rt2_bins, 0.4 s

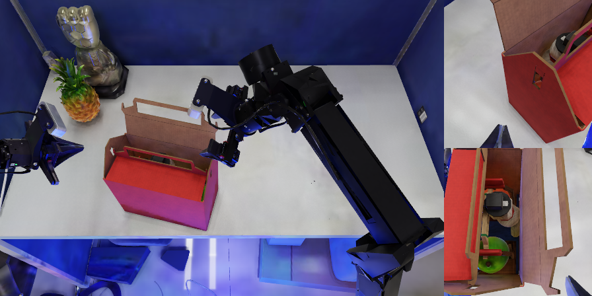R 374 -11 293, 20 63 -75, 95 -30 1, 88. L 398 279 233, 40 -71 -58, -87 -49 1, 0. Camera 4 -4 846, 52 -4 -85, -7 -100 0

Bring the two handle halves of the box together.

0 135 149 115 128 128 128 1 128 128 128 128 128 128 255
